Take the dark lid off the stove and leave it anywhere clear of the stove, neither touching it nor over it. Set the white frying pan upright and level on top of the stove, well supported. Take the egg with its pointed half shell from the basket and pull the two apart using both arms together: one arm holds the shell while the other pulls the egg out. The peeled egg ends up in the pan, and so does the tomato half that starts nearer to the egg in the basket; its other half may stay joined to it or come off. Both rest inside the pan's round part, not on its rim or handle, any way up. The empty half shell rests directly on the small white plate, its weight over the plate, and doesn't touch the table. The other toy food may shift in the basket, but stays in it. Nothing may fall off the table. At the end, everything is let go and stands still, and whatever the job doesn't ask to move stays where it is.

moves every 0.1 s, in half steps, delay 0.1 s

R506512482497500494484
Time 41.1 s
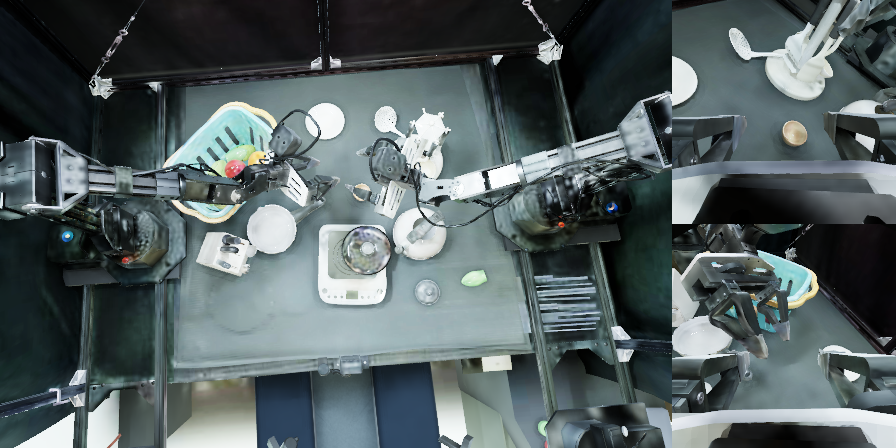C577 R508695319420549536465512407064 L495709329577552537440539570064

R509524463493500489484
R516534439486498483490 L508500497496504502486
R517538423482498480500 L514500495494506503486
R514528431484500482500 L518496498494506501492
R515526429482500480500 L527494492490512503500
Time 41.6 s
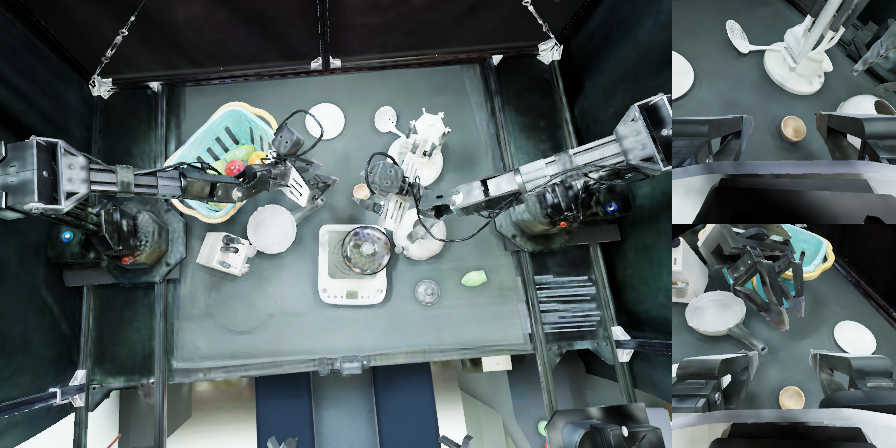C577 R512703310428562532466508406048 L496710329577555533441540571051

R519528427480500478500 L532496485485518509500
R516524431482500482500 L530498485487516509500
R516526429482498480500 L524500482487518511500
R519528425480498478500 L522504476487520515500
R516524429482496480500 L518502482489518515500
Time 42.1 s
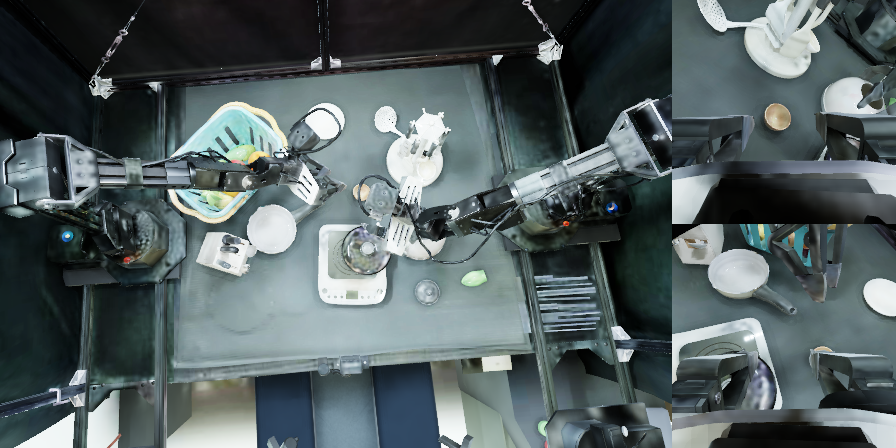C577 R517710297441577524466502406048 L501712324575565516447543573051

R517526427482496480500 L512506483488516517500
R517528423482494478500 L508506481490518519500
R517526425484494478500 L506506482490516517500
R509512447489494489500 L498510482490518523500
R501500470494496497500 L494512481489518529500
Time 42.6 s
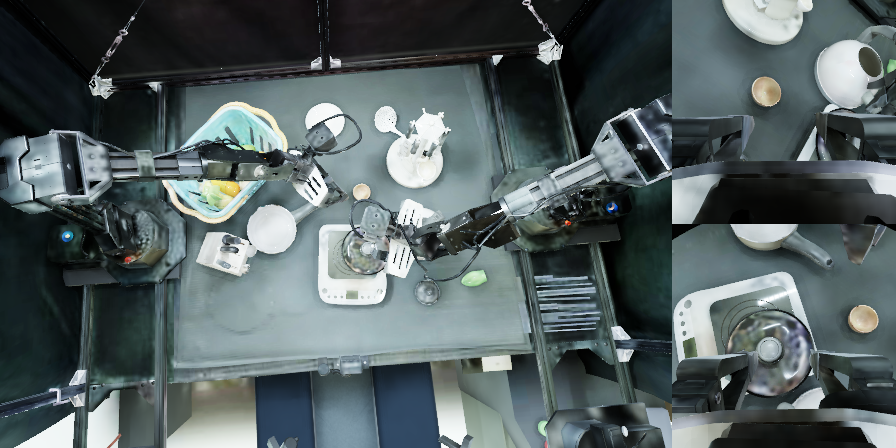C577 R521717285454588514467498406048 L501715320565576501449542575051

R495492484 L486512481489518533500
R493492485 L481512484491518535500
R493490485 L477512486493516537500
R493490487 L475512488495514538500
R495492489 L471512491499514538500
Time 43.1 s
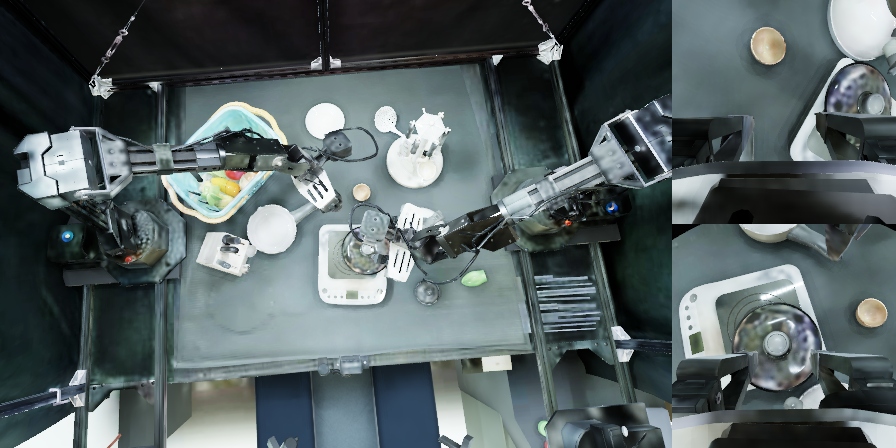C577 R521717284454588513468497405048 L495720316539591487448533578051

R497494494 L469508491501514538500
R496494496 L469506491502512540500
L467504489502512540500
L471500489505510539500
L473496491505508533500
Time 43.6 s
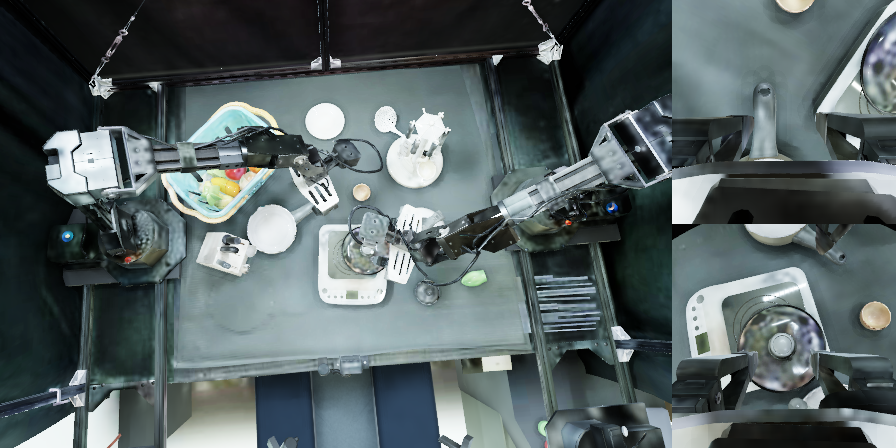C577 R521716283453588512469497405048 L487723315507599485446516582051

L480494494506506525500
L487494493504506518500
L491496493505504516500
L491494493505504514500
L491494493505504512500
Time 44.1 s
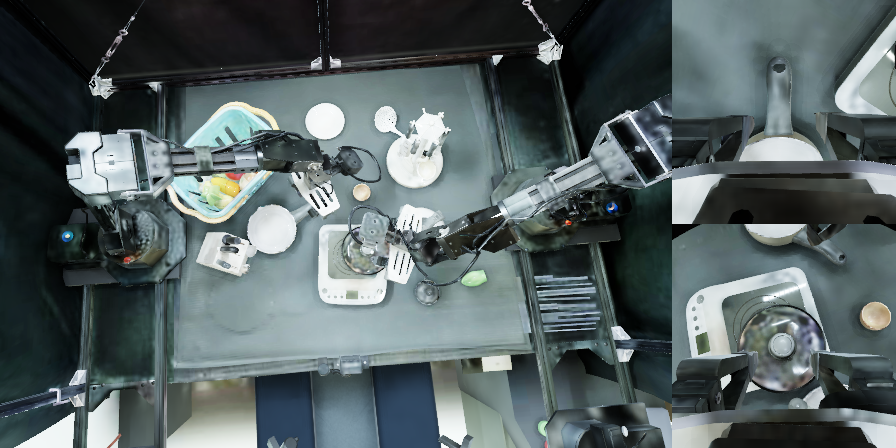C577 R521716283453588512469497405048 L482724315489599488446504584051

L491494493503504512500
L495492493503504508500
L501490494
L507488495
L509490493
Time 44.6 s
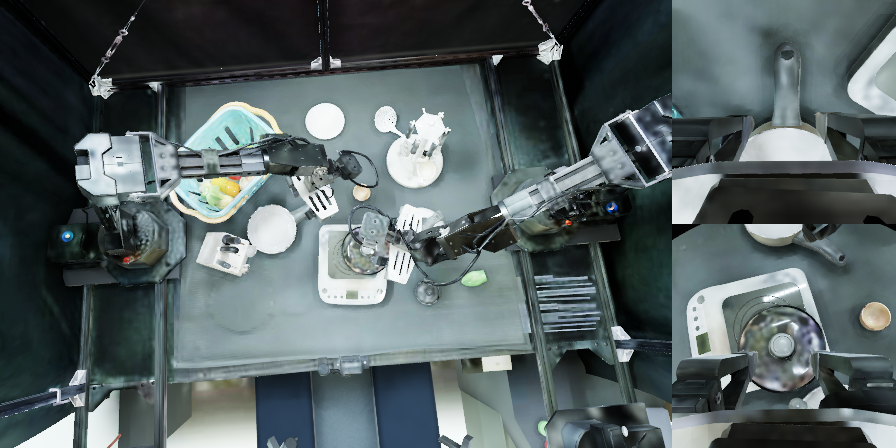C577 R521716283453588512469496405048 L480724315481598490448499585051

L509490495
L505492494
L502494498
L502494498
L502494500
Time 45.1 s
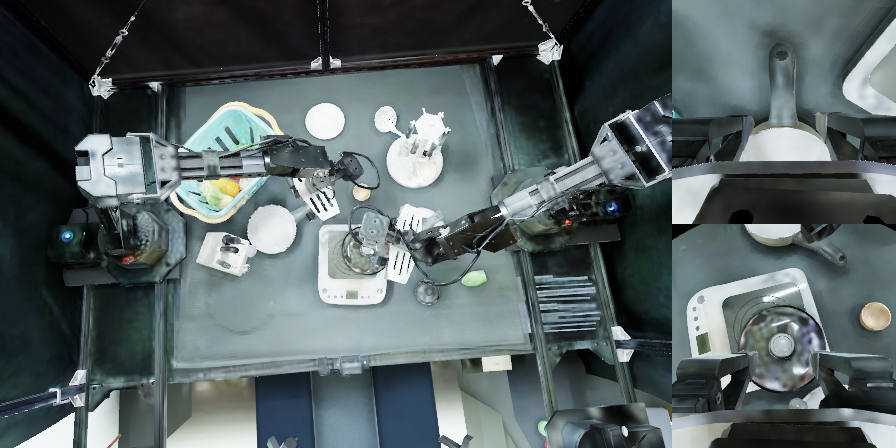C577 R521716283453588512469496405048 L481724314482598490448499586051

L502496500
L502496500
L500496500
L500496500
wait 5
R490518501 L498516500
R478532502 L496530498
R474544504 L490540495
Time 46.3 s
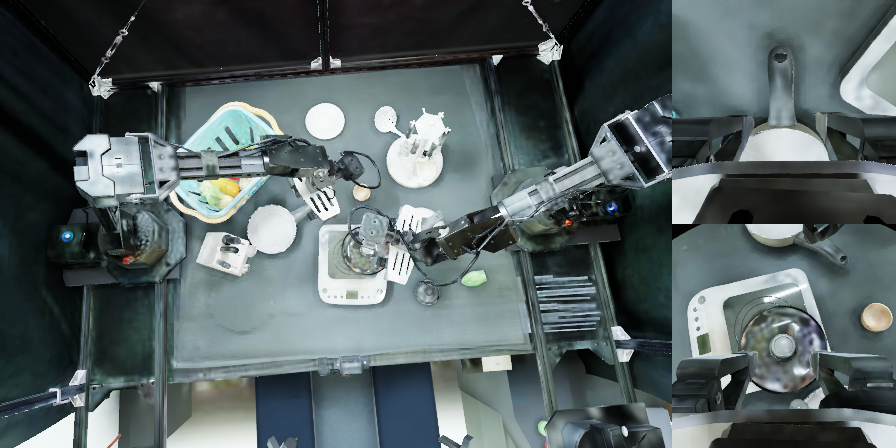C577 R520718282453587511470496405048 L481724314484598491448500586051

R475542510 L488544495
R479536510 L489542493497500506500
R485528509 L489538493497500506500
R491518505 L488536495497500506500
R496510504 L486534495499500506500
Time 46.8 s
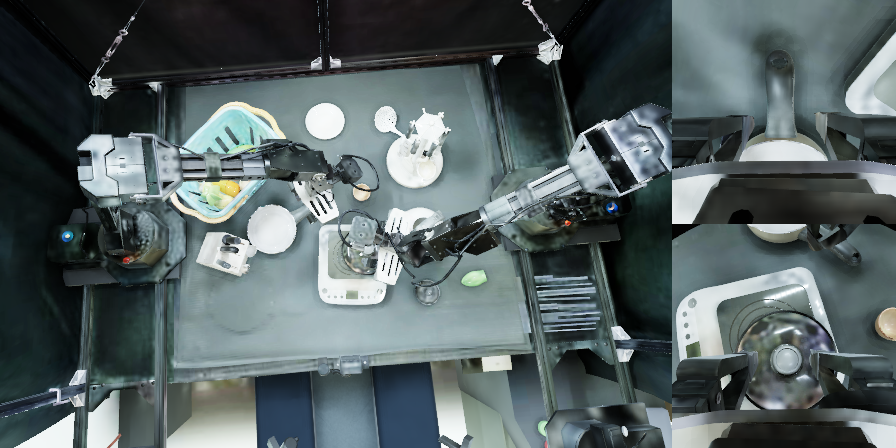C577 R516724283453587511470496405048 L481729314485598490448500585051

R497506506 L488534497499502506500
R499506506 L486534495499502506500
R499506506 L486534495497500506500
R499506506 L488532495497502506500
R500506504 L488526497499500506500
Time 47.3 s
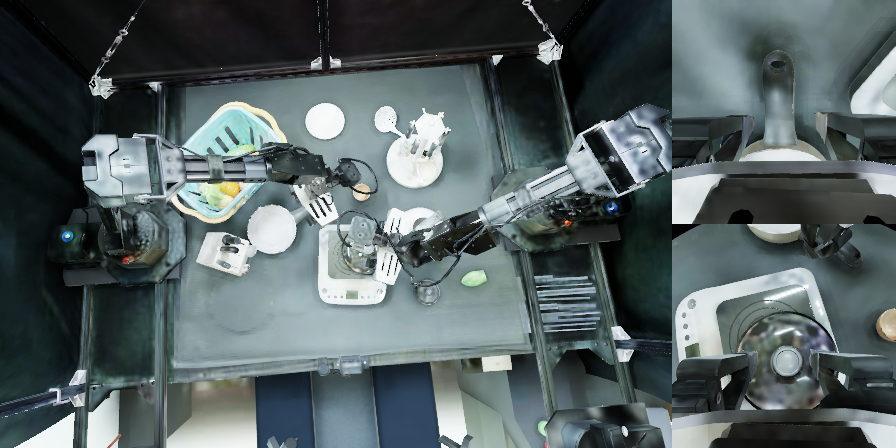C577 R516724283453587512470496405048 L481733313485598490448500585051

R500504502 L488520499499500506500
L488518499
L490516497
L488516497499502506500
L488516497499502506500
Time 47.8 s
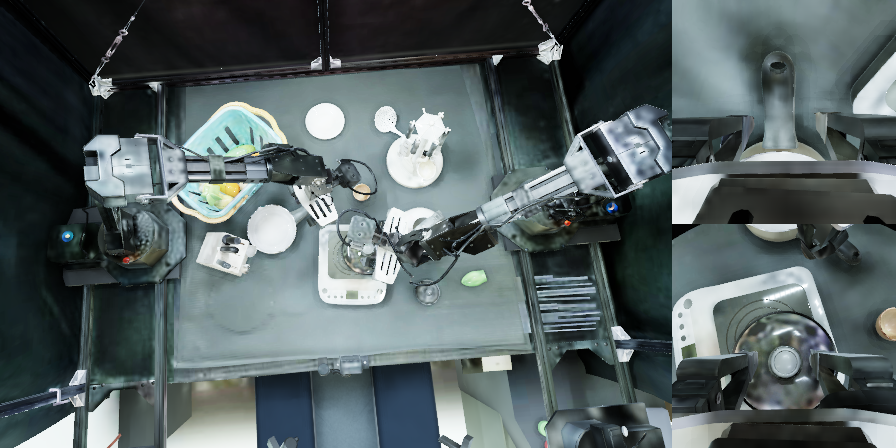C577 R516725283453588512469496405048 L480733313484598490448500585051

L490514497
L496508500
R500500500500500502460 L498504500500500502460
R500500500500500500460 L498502500500500500460
R502502500500500500465 L500500500500500500463
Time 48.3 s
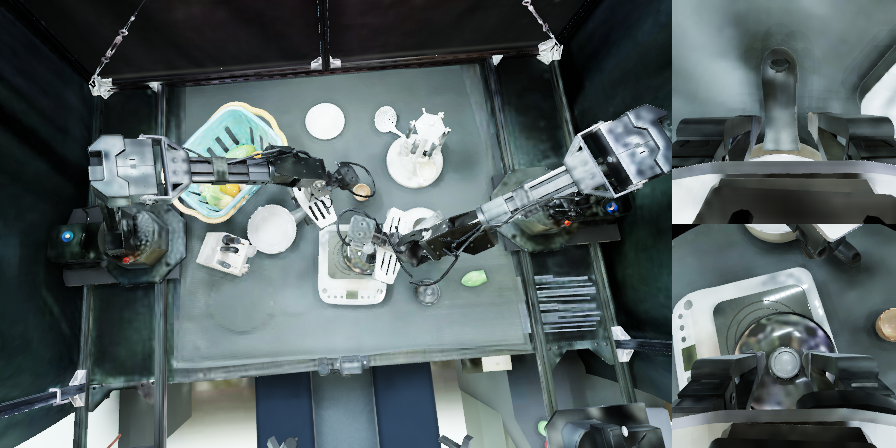C577 R515724283453587512469496405027 L479735313482598490448499586027

R502500500500500500473 L500500500498500500474
R502500500500500500473 L500498500498500500474
R502502500500500500473 L500498500500500500474
hold
hold
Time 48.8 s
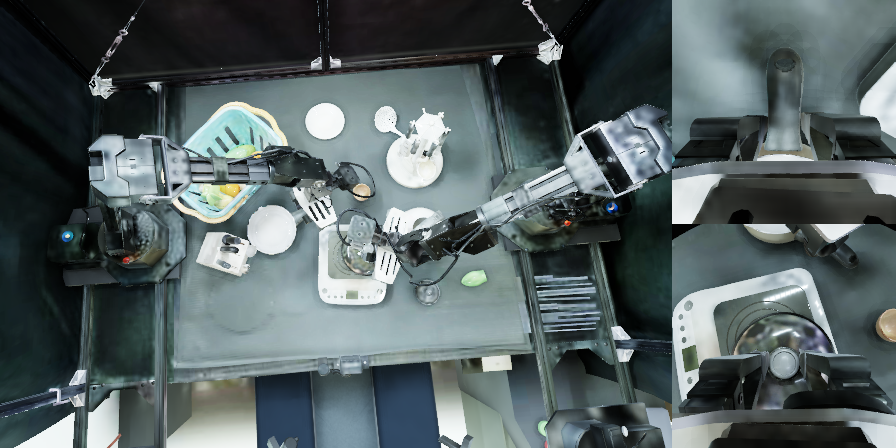C577 R515724283452587512469496405027 L479735313482598490448499586027

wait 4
R500488500 L504484504
R498476500 L507466507
R480466496500496500490 L528458529500496498490
R459460490498494502490 L548456549500494496490
R449462491498496504490 L551464559500492496490
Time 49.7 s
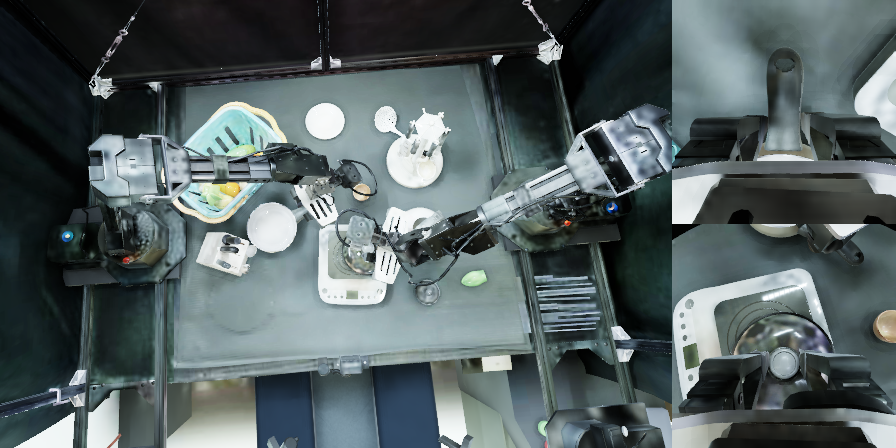C577 R514721283453588511471497404027 L482730315481598490448499585027

R441470485498494502490 L548472567500480498490
R432472478498492502490 L550470569500470496490
R438474476498492502490 L543472558500470496490
R434478470498492502490 L539468554500468498490
R429480461500488502490 L539460552500466498490
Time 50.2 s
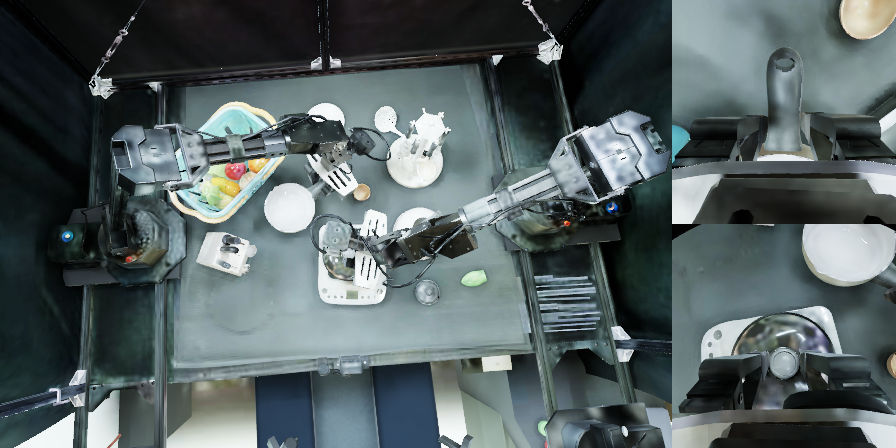C577 R503718279453588508477497403027 L490725327483598486433499575027

R437482464498490504490 L534464545500470498490
R440482456498488504490 L531456537500470496490
R434482448498486504490 L533448529502466496490
R442484449498486502490 L530450521500470496490
R445488441498486502490 L526452500500470496490
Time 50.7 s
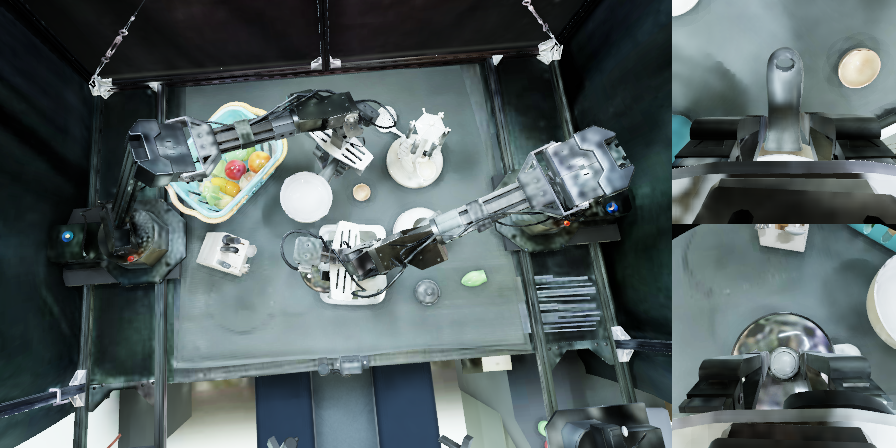C577 R490717271453588504485497401027 L496717333486598483418499557027

R442488432498484504490 L526452480500466496490
R447488439498484504490 L522458476500470496490
R448490437498484504490 L524462460502472496490
R444492435498484504490 L525464444503470494490
R451492439498486504490 L523466448503474494490
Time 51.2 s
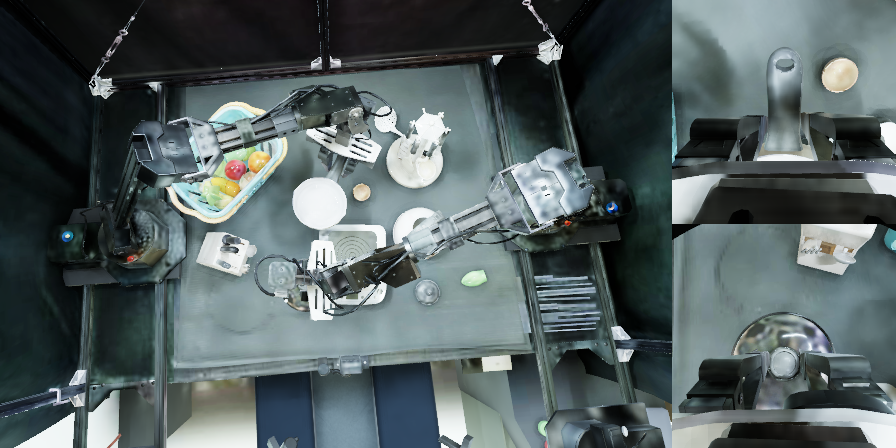C577 R480719261453588500496497400027 L500713327489597480406497534027

R449496437498486504490 L519472442501474494490
R444498433497486506490 L518482439501468494490
R451498439497486506490 L515484447501472494490
R453502442498486504490 L518498439501470494490
R451504443496486504490 L520508436503466494490
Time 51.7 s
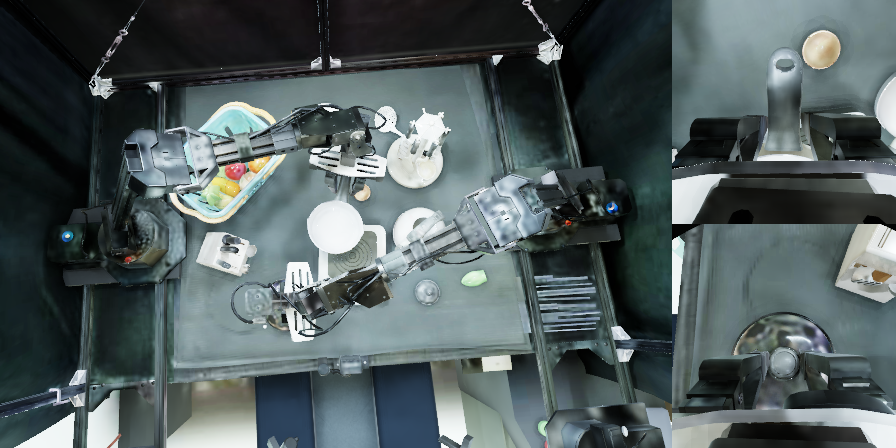C577 R470724250454589496504498400027 L503713315494597478401497512027

R460500454496490504490 L517506445503474494490
R471500463497492506490 L512512459501480494490
R477498470497492506490 L511518473501480494490
R479500470497492506490 L508522481500480496490
R482494472497494506490 L508516483500484496490
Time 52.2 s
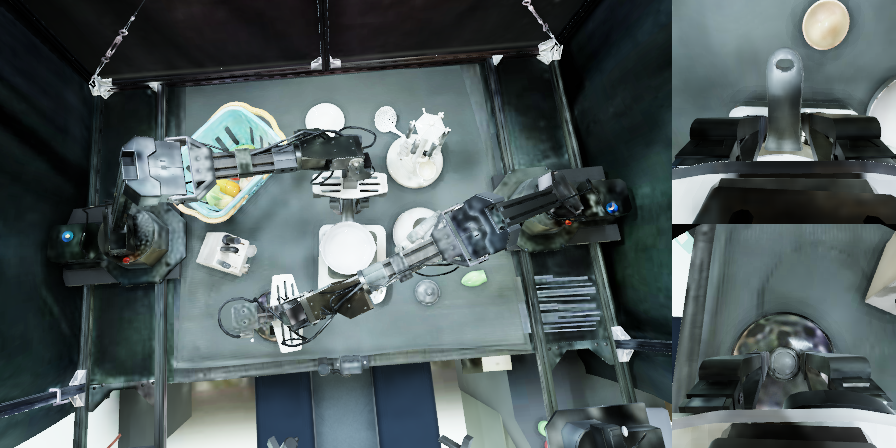C577 R465731246455589493509497400027 L506720307499598479400497493027

R488484477495496506490 L505504484500492496490
R492480479495496506490 L505502490
R491482483497496506490 L503506494
R491484483497496508490 L504506496
R493486483497496506490 L502508496
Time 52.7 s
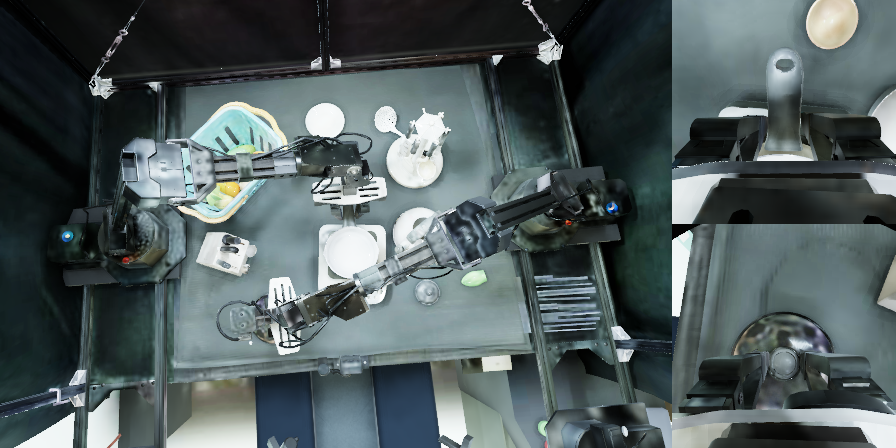C577 R464733245454589493510497401027 L506723305501598479401499490027

R495490486497496506490 L502512496
R497492486 L501516494
R499494486 L501514494
R501494488 L501508494
R501492488 L500502496
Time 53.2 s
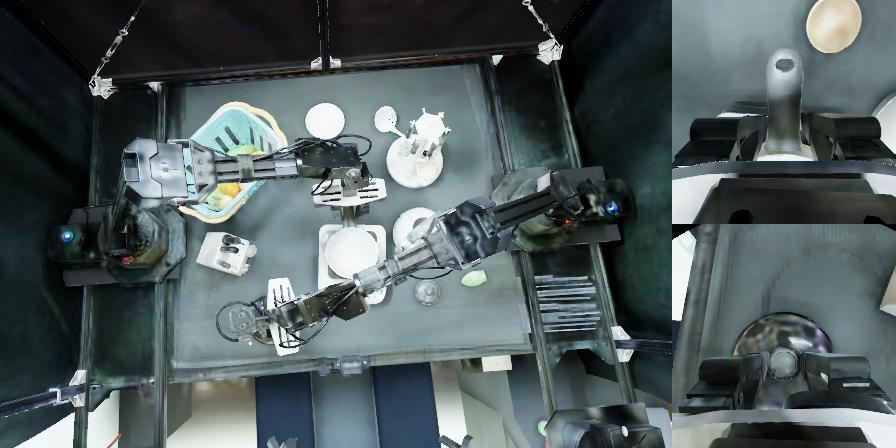C577 R463733244452588492511496401027 L507726305501598479401499489027

R503492488 L500500496
R503494488 L502500496
R503492488 L500500496
R503492488 L500500496
R503494488 L500498496
R503492488
R503494488
R503494488
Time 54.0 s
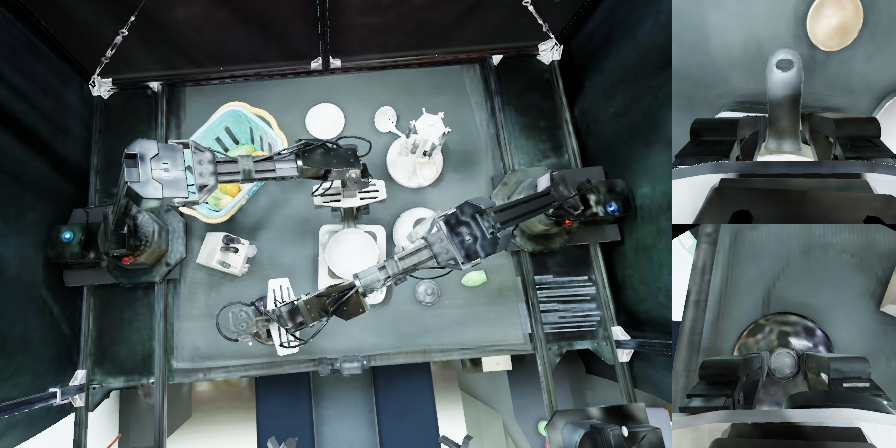C577 R463733244452588492511496401027 L507726305501598479401499489027

R503494488
R503494488498498500519 L500500500500498500520
R503494490500498500519 L500500500500498500521
R505494490500498500517 L502498500500500500517
R498490496
R496490504
R493488507
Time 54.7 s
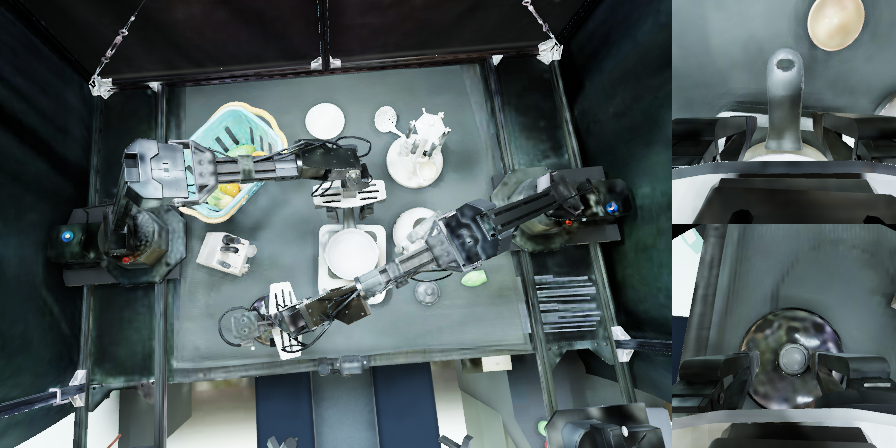C577 R464734242453588491512496401046 L506726305501598479401499489046

R493490505
R495486506 L502484502
R495482506 L502468504
R498480504 L501450506
R500476504 L503432510500498496500
R500474504 L484422521504490496518
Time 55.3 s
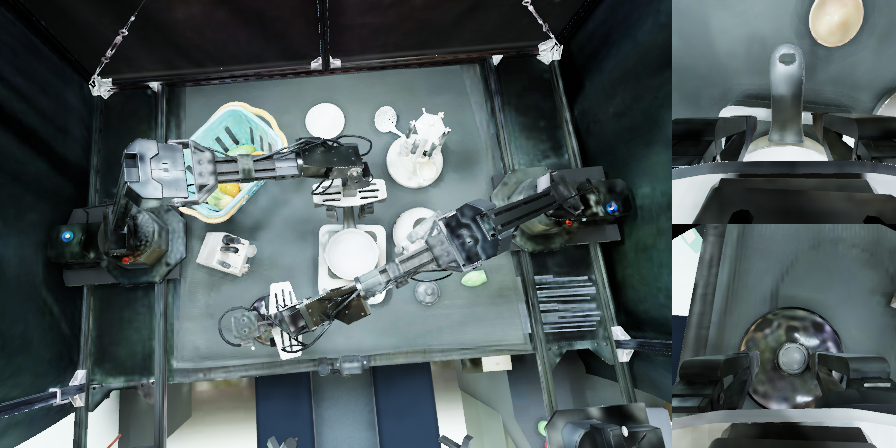C577 R464734242454588491512497401046 L506721304499598478400497491046

R500472504 L467422531506482497517
R502474504 L457432534506480499510
R502474502 L444446539506478503500
R502474504 L434454540506476503500
R502474502 L426456541508474503500
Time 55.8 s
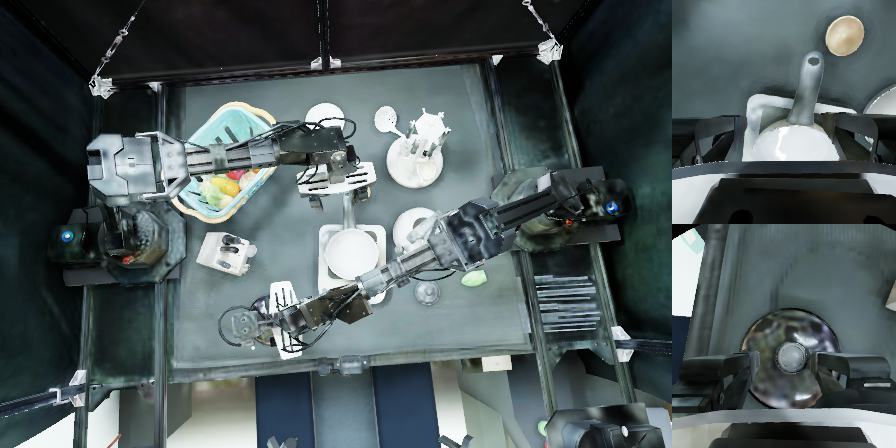C577 R465732242453588491512497401046 L498709309502598482403497478063

R502478502 L449470531506482503500
R502478502 L447476531506480503500
R502476502 L437478532506476505500
R504472500502500502500 L424470541508472505500
R504476500 L445480533506480503500
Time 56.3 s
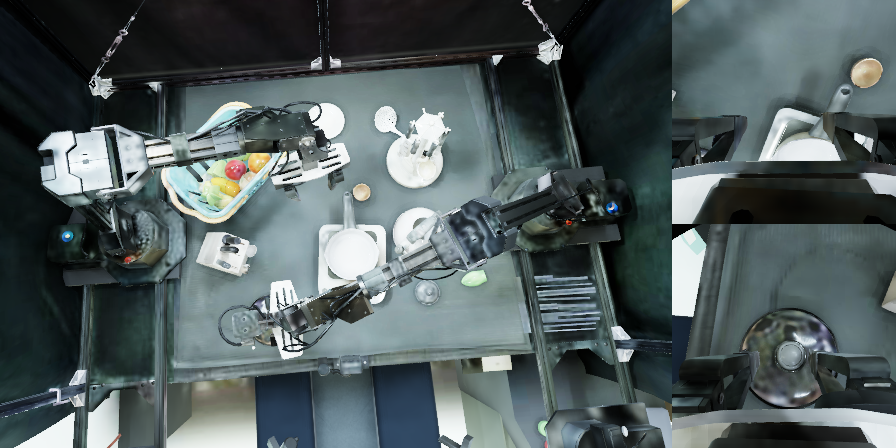C577 R465731243453588492512497401046 L485702315502599486408497462063

R504476498 L443486531506480503500
R504476496 L433488532506476505500
R506474497 L420484539508472505500
R504476496 L443490531506480505500
R505476494500498500506 L441498531505480507500
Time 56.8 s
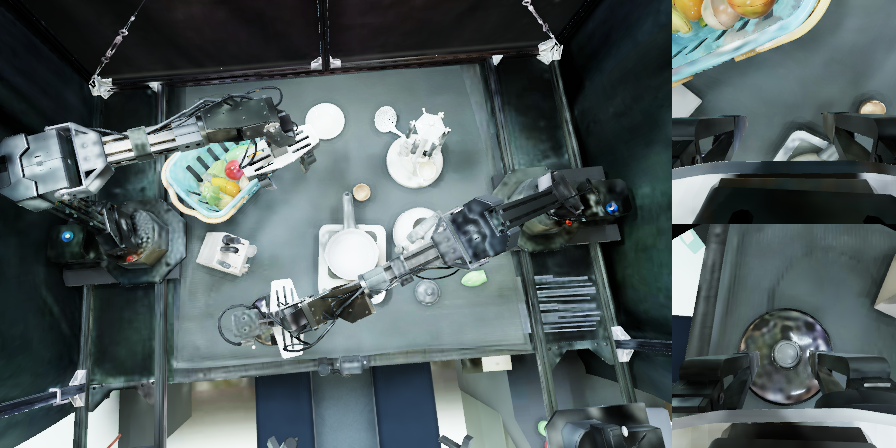C577 R465729243453588493512498401046 L473698320503600491414498448063

R509478493502498500506 L431502532505476507500
R507474491 L418500539507470507500
R503470488 L441502531506478505500
R507472487502496502500 L441512529505480507500
R509470489504496502500 L431520530505478507500
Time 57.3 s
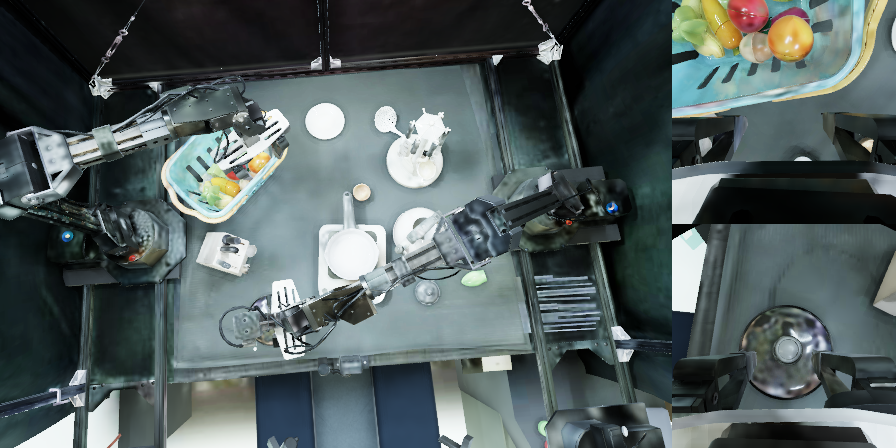C577 R467728243455589494513500401051 L461697325501600495423498436063

R511468485504496502500 L418524537507474507500
R505468484 L441518529506480505500
R507470485502496502500 L445530525503482506500
R507468485502496502500 L442544525503480506500
R507468487504496502500 L435550528503476506500
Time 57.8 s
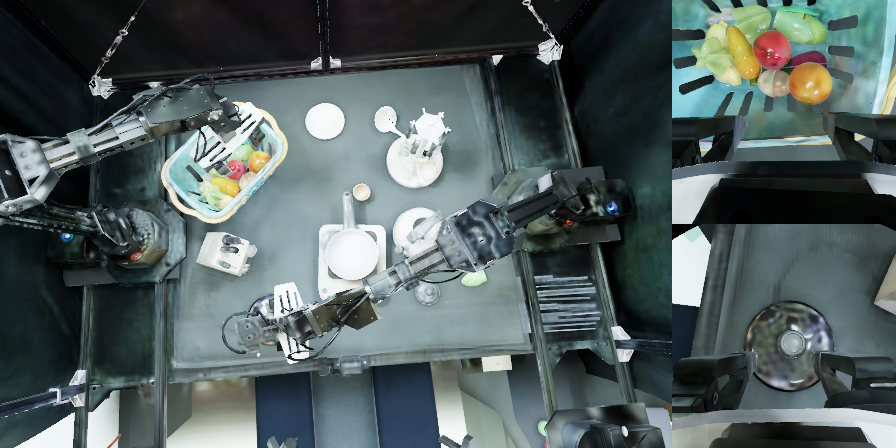C577 R469727242456590496515503401051 L449702330499600500433499425063

R505468486 L448540523503482506500
R503468486 L465542515501488506500
R503468488500496504500 L475546508502492504500
R503470488 L479548506500492504500
R503470490500498504500 L481542508499494506500
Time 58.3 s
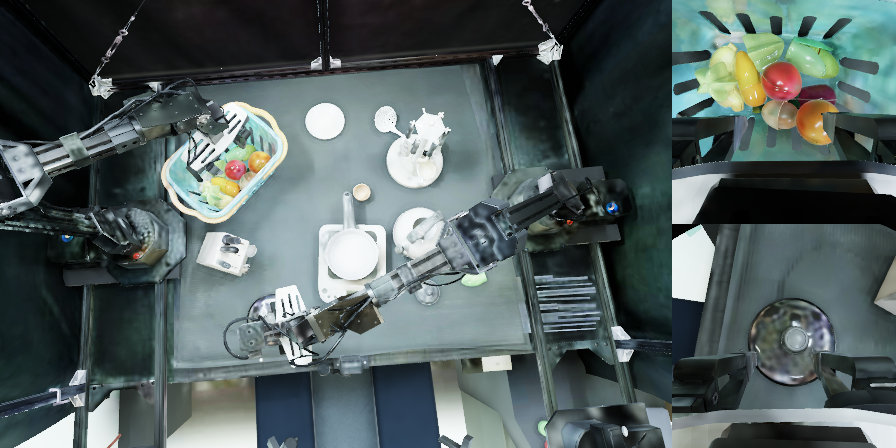C577 R471726241456590497517505402051 L443709333499600502440501420063

R503474488 L483538507499494506500
R503474490502498502500 L484534505499494506500
R503476490 L486532505499494506500
R501476490 L486532505497494506500
R501480492 L484530505497496506500
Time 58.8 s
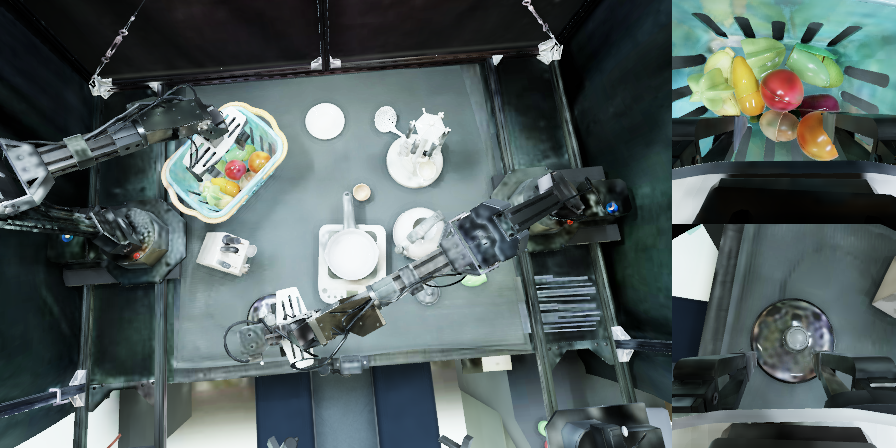C577 R471724240457590498517506402051 L442713334498600503442502418063

R501482492 L484530503497496506500
R501482492 L486524503497496506500
R501482492 L488520501497496506500
R501482492 L488516503497496506500
R501482492 L488516501497498506500
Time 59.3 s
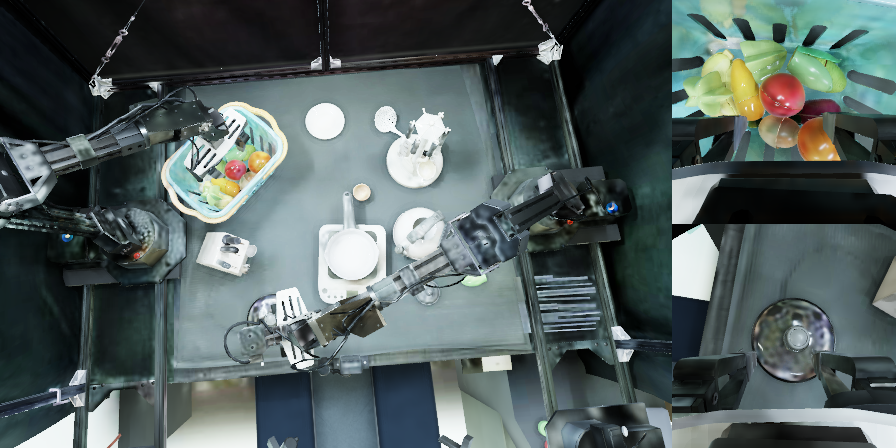C577 R471724240457590498517507402051 L442715334498600503443502418063

R501484494 L488514501497498506500
R500488496 L488514501
R500494498 L492510503
L494508501
L498504500
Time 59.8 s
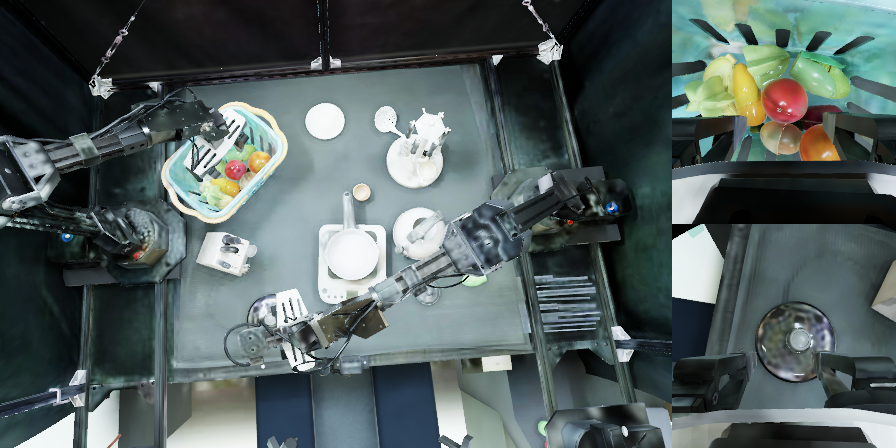C577 R472722239456590498518506402051 L440717335496600502444499417063

hold
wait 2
L502514500
L502530500
L502540500
L500538500
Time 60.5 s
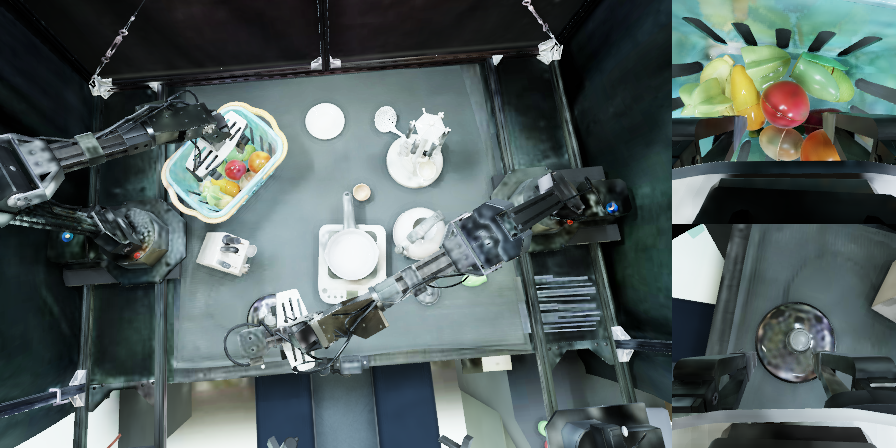C577 R471722239456590498518506402051 L440721335496600502444499417063

L500532498
L498520498
L500516498
L500516500
L500518500
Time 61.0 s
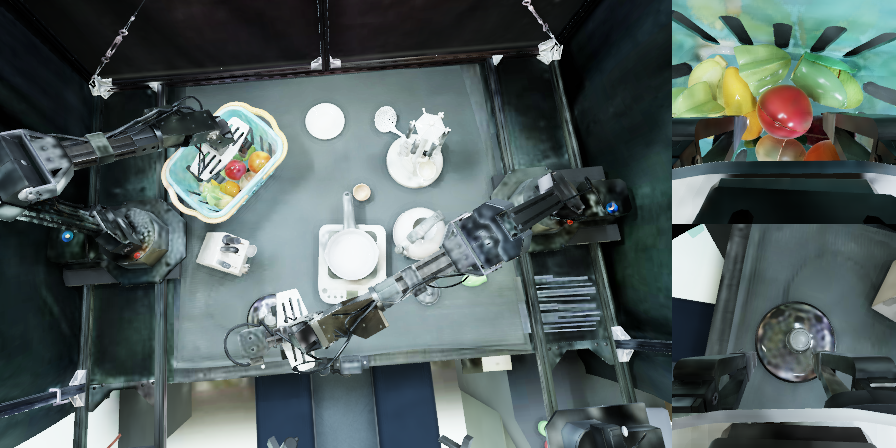C577 R472722239456590498518506402051 L441726335496600502444499417063

L500518500
L500516498
L498514498
L498510498
L498504498
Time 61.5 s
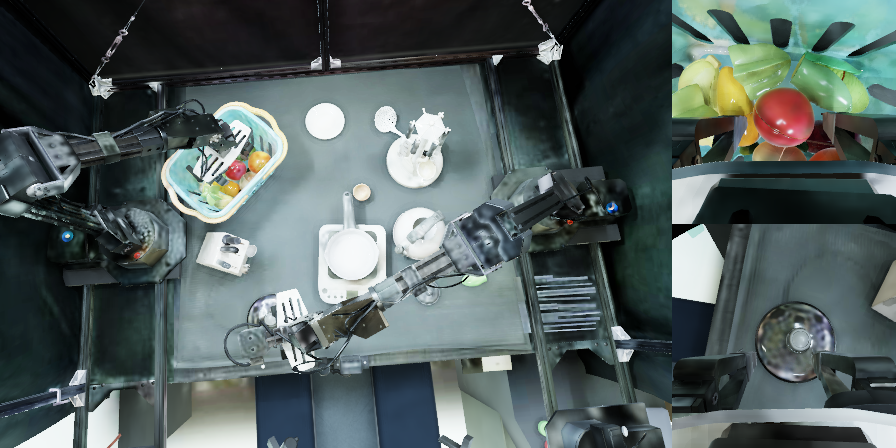C577 R472722239456590498518506402051 L441729335496600502444500417063

hold
hold
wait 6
L500500500500498498460
L500500500500500500460
L502500500500500500460
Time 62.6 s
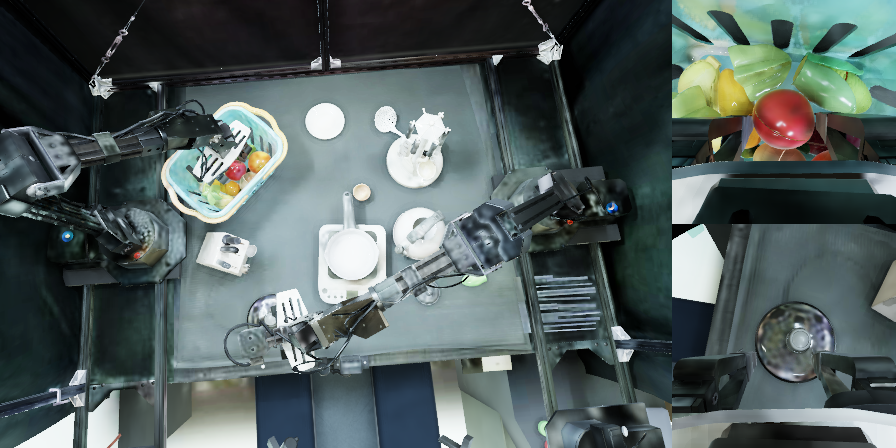C577 R472722239456590498518506402051 L440730335496600502444499417050

L502500500500500500460
L502500500500500500460
hold
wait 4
L502482500
L502466500
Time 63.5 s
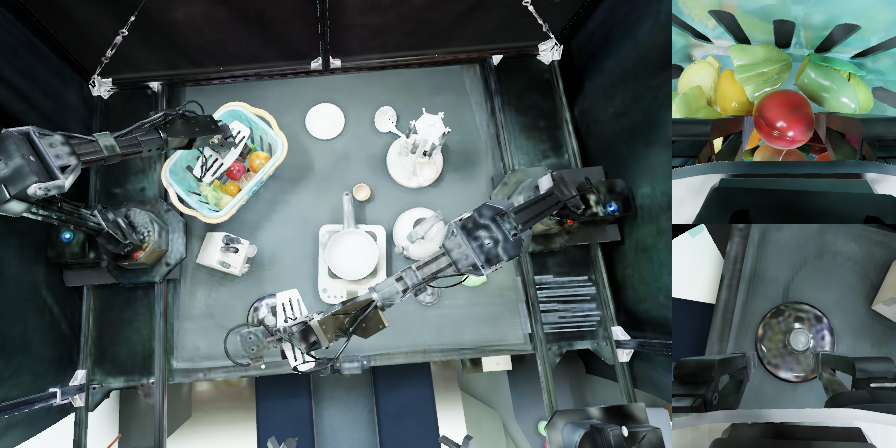C577 R472722239456590498518506402051 L440730335495600501444499417050

L504444502
L506430505
L508414503502506496490
L512400501502510496490
L527384492500518496490
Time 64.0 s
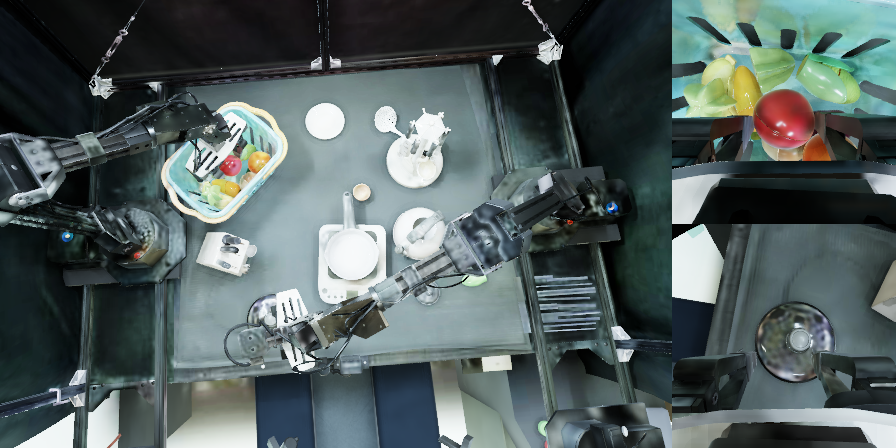C577 R472722239456590498518506402051 L440716334495600501444498417050

L542372484500526496490
L563376468500532496490
L580386457500534496490
L583420453498532496490
L579452453498530496490
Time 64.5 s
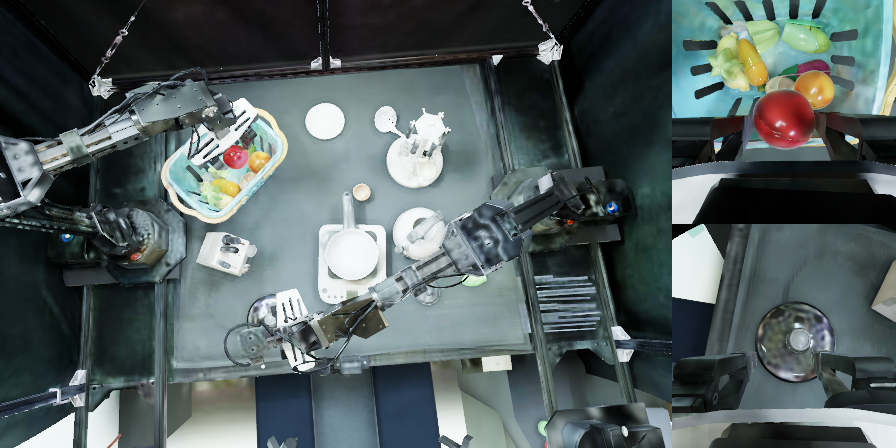C577 R472722239456590498518506402051 L452693327496600500428498431050

L574470457498526496490
L555478469500520498490
L555486469500520498490
L562494463500522496490
L570500454500526496490
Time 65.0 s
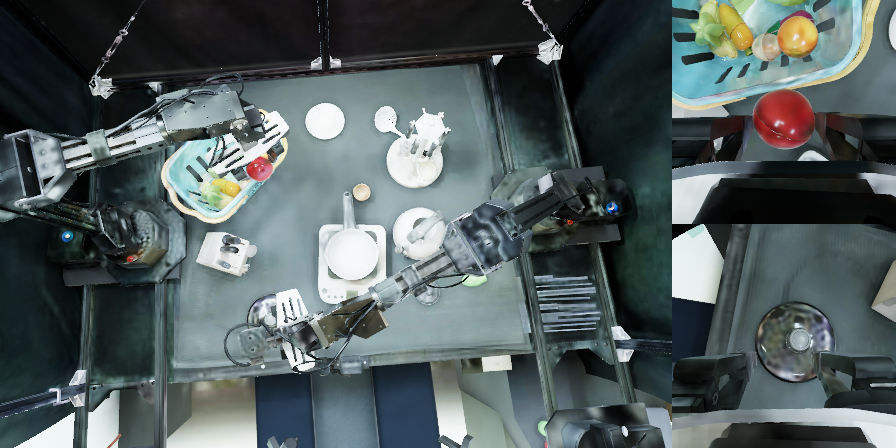C577 R472722239456590498518506402051 L465690319497600499419497442050

L556496463500520496490
L556502463500520496490
L562508461498522496490
L571512452499526494490
L554504463499520494490
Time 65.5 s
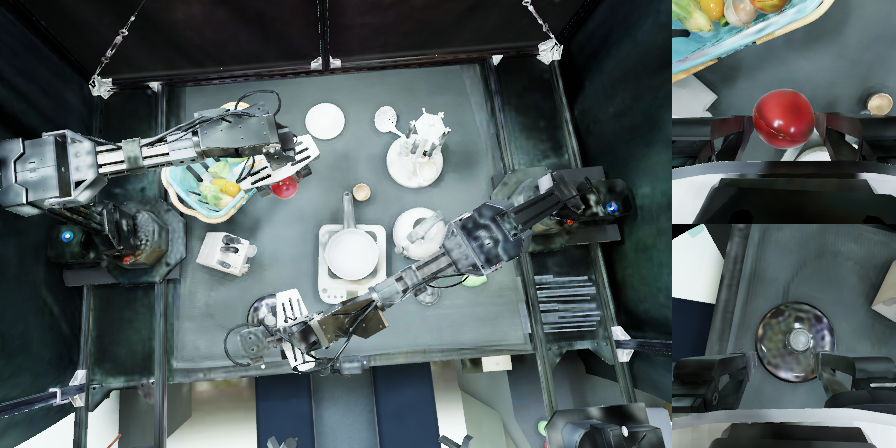C577 R472722239456590498518506402051 L477694311497600498411496455050

L553508465501520494490
L558512461500522496490
L569516452499524494490
L552508461499520494490
L552512463499518494490
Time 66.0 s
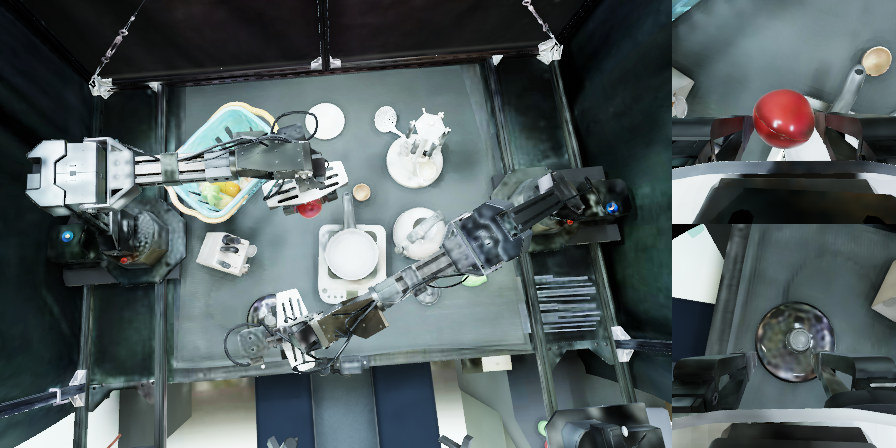C577 R472722239456590498518506402051 L488699302497600497405496468050

L558516461501520494490
L564522454501522494490
L550510460501518494490
L547512464499518494490
L554522463499518494490
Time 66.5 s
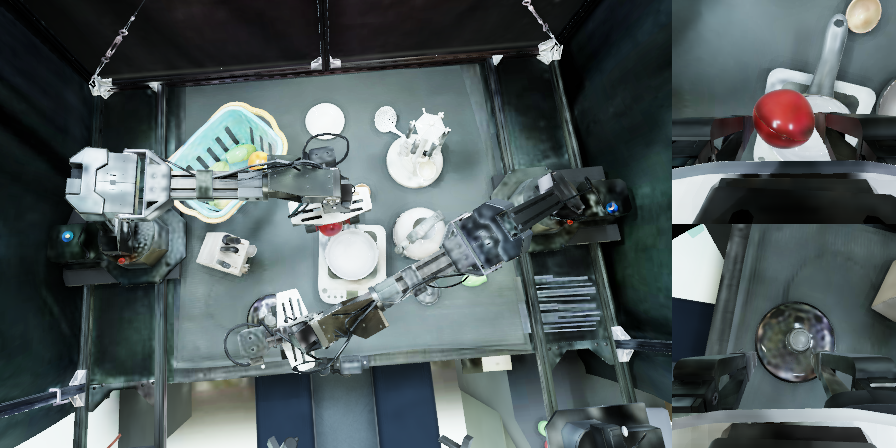C577 R472722239456590498518506402051 L498706295497600496402496479050

L558526459499520494490
L545514464499516494490
L532516475501512494490
L526516484501510492490
L521518488501508492490
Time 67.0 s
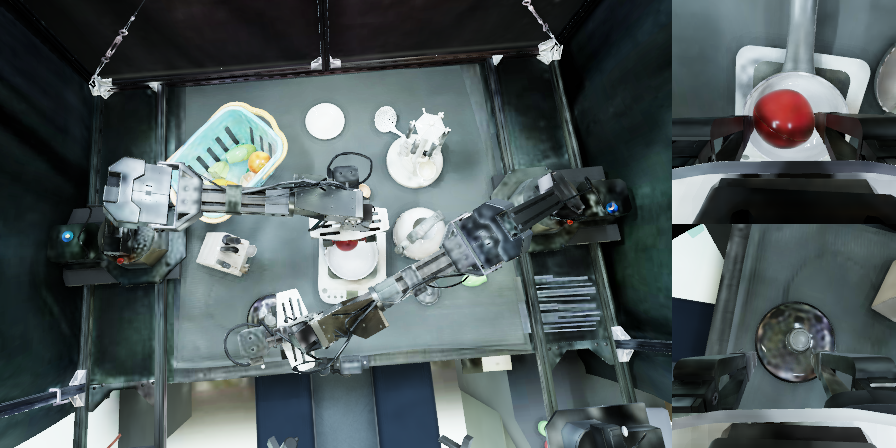C577 R472722239456590498518506402051 L505715289497600496401496488050

L517510490501508494490
L511508493500506496490
L506506497500504496490
L506502497501504494490
L502502496
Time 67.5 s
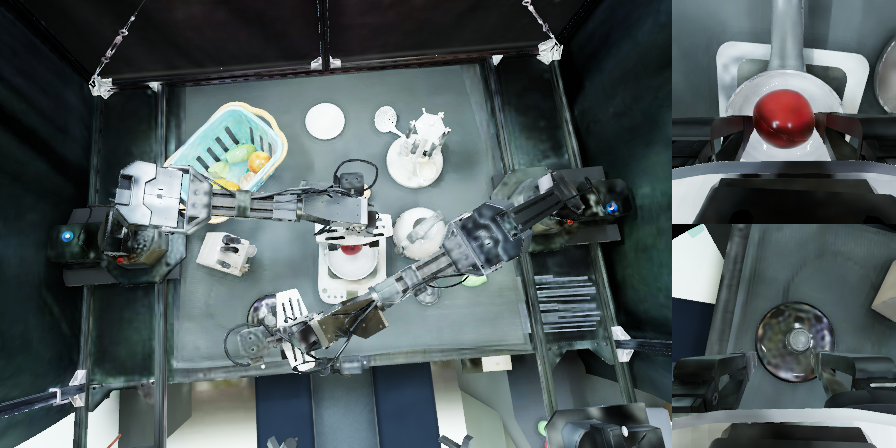C577 R472722239456590498518506402051 L507720288498600496401498490050

L500504496
L500504496
L502502496
L502496496
L500492496
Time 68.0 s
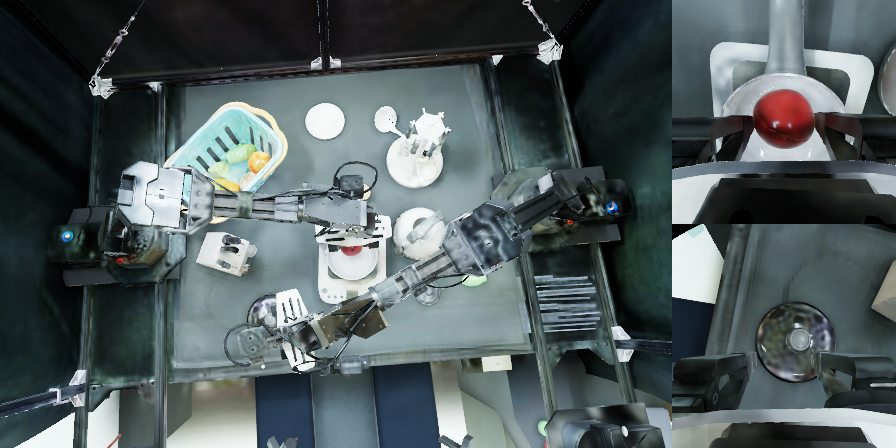C577 R472722239456590498518506402051 L508722288499600495401498490050

L500492496
L500490496
L500490496
L500490496
L502490496
L502490496
L500490496
L502490496
L500492496
L502490496
L502490496500502496514
L500492496500502498512
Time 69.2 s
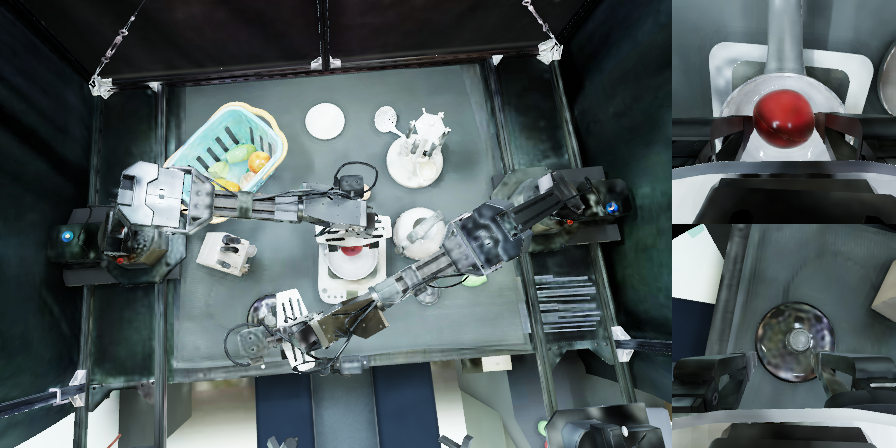C577 R472722239456590498518506402051 L508722288499600495400498490050

L502490496500502498510
L502488498
L502488498
L502488500
L502472500
L504456500
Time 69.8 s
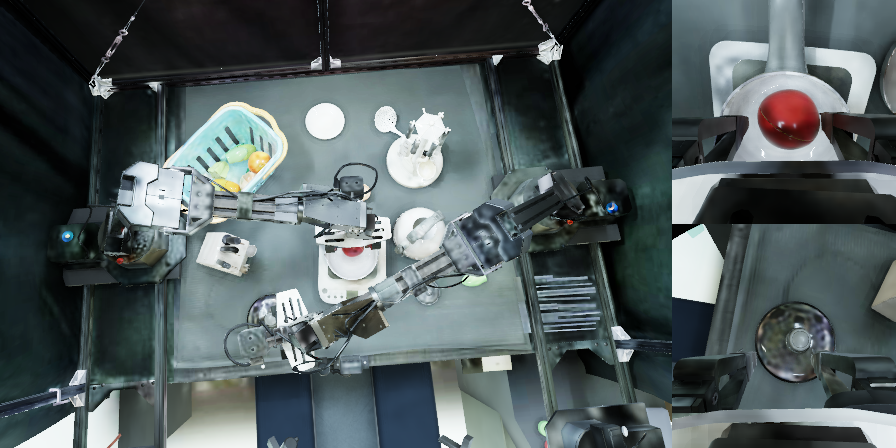C577 R472722239456590498518506402051 L507722288498600496400498491060

L504438500
L504428502500502496500
L477414510501510492486
L452406520501518488486
L435420528501518488492
